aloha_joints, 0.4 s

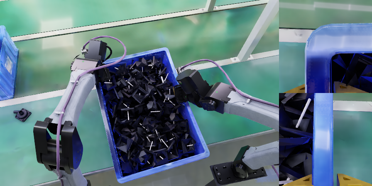R joints 41 78 60 -32 25 26, 318 -129 182, 72 6 -69, 9 -100 0, 13. L joints -20 101 94 -51 -14 -22, 429 197 199, 56 6 -83, 10 -99 0, 13. Camera -132 127 909, 53 -10 -84, -19 -98 0
[-0.346, 1.762, 1.633, -0.896, -0.246, -0.382, 0.14, 0.708, 1.354, 1.041, -0.552, 0.430, 0.451, 0.14]

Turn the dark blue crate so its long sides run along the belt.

[-0.403, 1.816, 1.681, -0.915, -0.261, -0.435, 0.00, 0.705, 1.348, 1.023, -0.546, 0.430, 0.452, 0.00]
